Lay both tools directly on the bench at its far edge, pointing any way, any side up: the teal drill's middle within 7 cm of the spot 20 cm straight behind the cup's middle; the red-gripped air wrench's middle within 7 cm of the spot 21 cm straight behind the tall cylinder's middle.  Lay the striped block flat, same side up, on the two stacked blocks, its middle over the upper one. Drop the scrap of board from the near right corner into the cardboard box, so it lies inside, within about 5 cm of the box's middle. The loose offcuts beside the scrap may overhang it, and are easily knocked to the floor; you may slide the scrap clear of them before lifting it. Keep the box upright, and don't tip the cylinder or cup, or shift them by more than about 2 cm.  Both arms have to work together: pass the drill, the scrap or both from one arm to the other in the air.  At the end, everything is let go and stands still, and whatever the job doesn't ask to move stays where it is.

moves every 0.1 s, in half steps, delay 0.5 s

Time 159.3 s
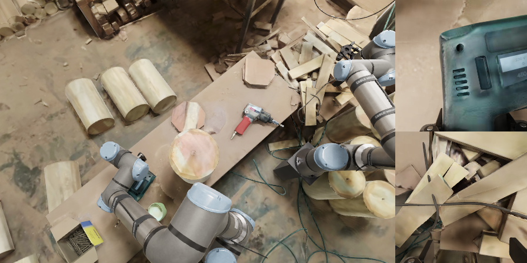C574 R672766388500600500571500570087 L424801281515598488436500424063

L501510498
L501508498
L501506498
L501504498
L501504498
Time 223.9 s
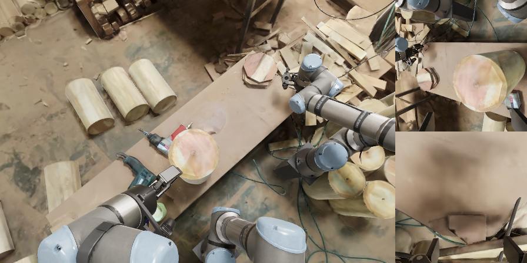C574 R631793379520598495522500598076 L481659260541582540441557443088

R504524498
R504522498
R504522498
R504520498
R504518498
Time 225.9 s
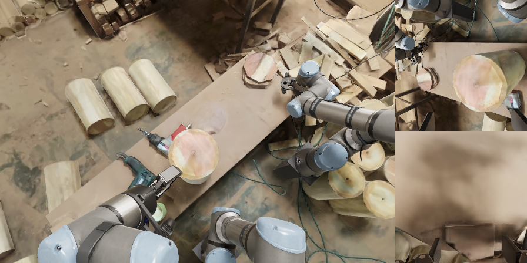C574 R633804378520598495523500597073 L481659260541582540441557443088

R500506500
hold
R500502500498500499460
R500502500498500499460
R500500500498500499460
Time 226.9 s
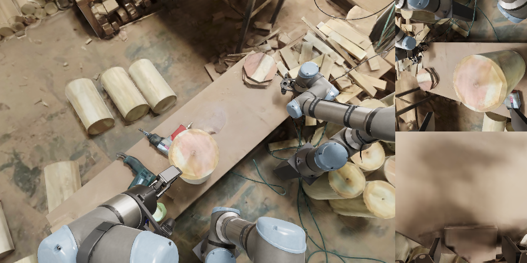C574 R634806378520598495523500597066 L481659260541582540441557443088

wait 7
R489498501
R477496502
R468492505
R462488505
R465470505
R471452504
R476424501500496500490
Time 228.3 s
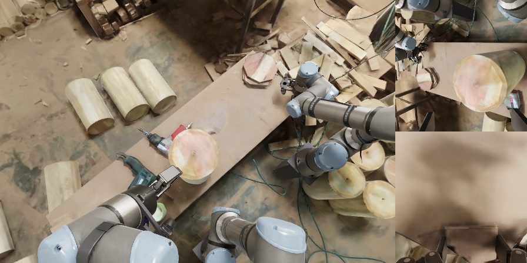C574 R634806378520598495523500597059 L481659260541582540441557443088

R480402496
R470382483499486502490
R460366470496478502490
R446354456493470502490
R435346447493462502490
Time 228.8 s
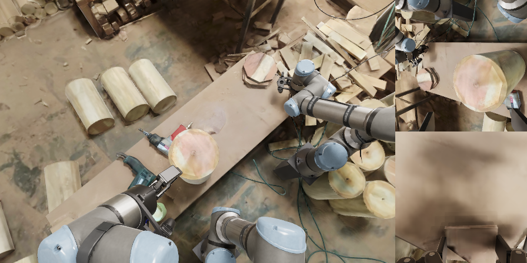C574 R629803379521598495523501597059 L481659260541582540441557443088

R449380455493470502490
R464416468496478502490
R480452481497488500490
R490476490499494502490
R494488495
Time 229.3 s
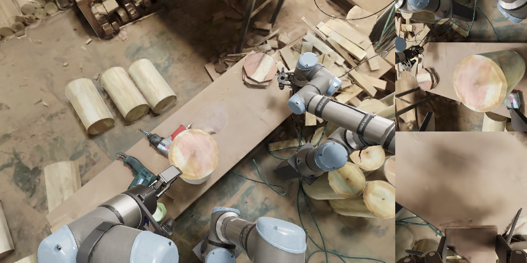C574 R624785376521598495515502599059 L481659260541582540441557443088

R497494497
R498496499
hold
hold
R495498496
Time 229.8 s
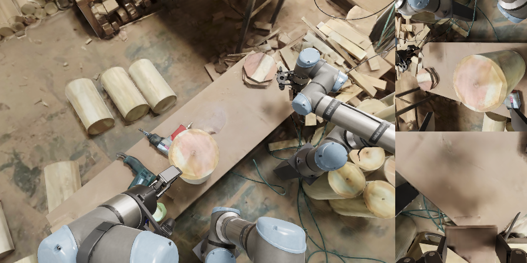C574 R618773372521598495505504600059 L481659260541582540441557443088

R489498488494498501490
R479496475489500501490
R466490456480500502490
R451484437472500503490
R439474416463502504490
R426464395456504503490
R415450376448506501490
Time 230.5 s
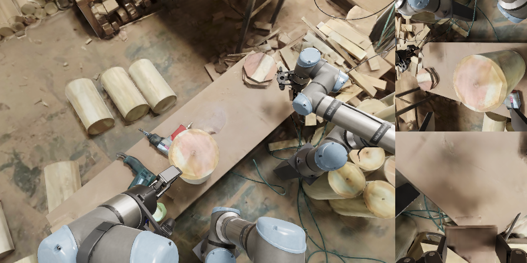C574 R618772371520598494504505600059 L481659260541582540441557443088

R408432357440508500490
R400412341434512498490
R393392327429516496490
R388368318424518492490
R383346311421522487490
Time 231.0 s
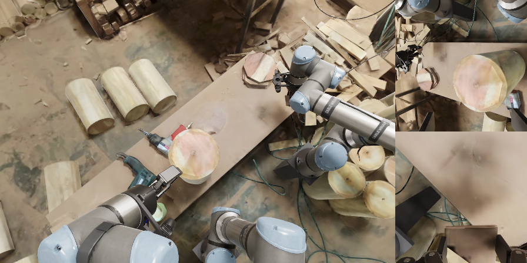C574 R610769361518596479504520598059 L481659260541582540441557443088

R409374356438518488490
R405358355437522482490
R396340353435526478490
R379312341430532471490
R401346375442526476490
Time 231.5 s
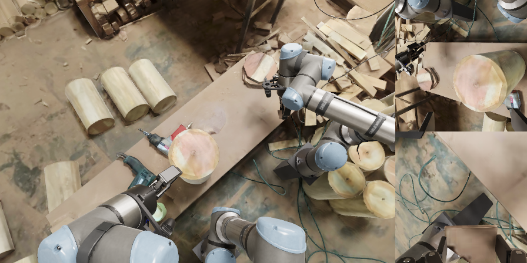C574 R595756337517583447510552585059 L481659260541582540441557443088

R389330373442530470490
R377318376440534463490
R354298370436542455490
R379338398450534464490
R365334402450538457490
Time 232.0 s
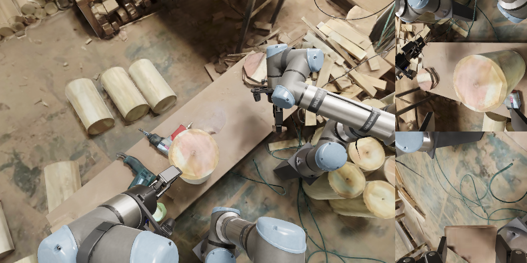C574 R580732313515558420525577559059 L481659260541582540441557443088

R352334407451542452490
R330328405450548444490
R362368426461538453490
R351374429462542448490
R343386433466544444490
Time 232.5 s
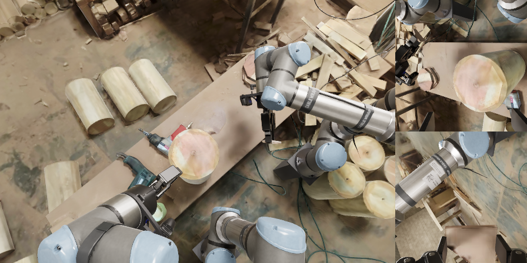C574 R561705295506528404547584528059 L481659260541582540441557443088

R327392433468550438490
R319406434472554430490
R318426438476556428490
R327448446482556428490
R340472452489554429490
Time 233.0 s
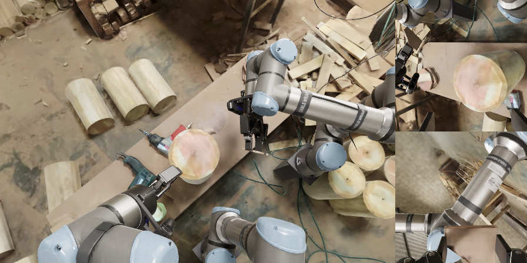C574 R540682282489506401569572496059 L481659260541582540441557443088

R357492457495554431490
R376510465501550433490
R394522472505548437490
R413532477509544442490
R430538484512540448490
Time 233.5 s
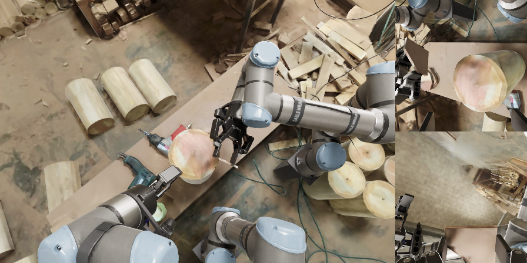C574 R513668272463500407584542466059 L481659260541582540441557443088

R445540488512536453490
R458540494513532459490
R468536497514528465490
R477532499513522472490
R484526500511518478490
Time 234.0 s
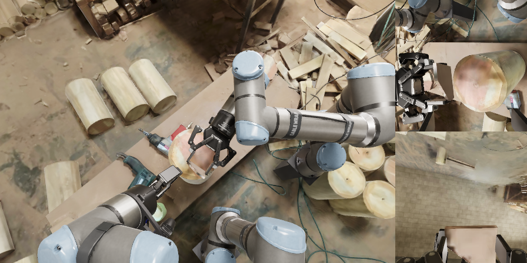C574 R495668267442516420582514444059 L481659260541582540441557443088

R490520500508512484490
R494514501505508488490
R496510499504504493490
R498506499
R498506499
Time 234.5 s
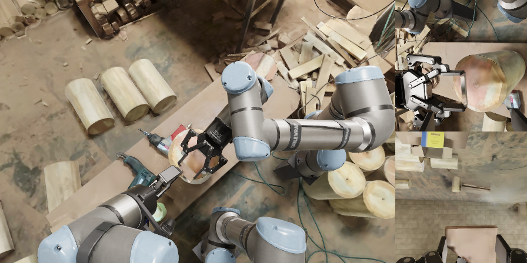C574 R489673267435533432573502432059 L481659260541582540441557443088

R498504499
R498504499
R497504497
R497504497
R497504497
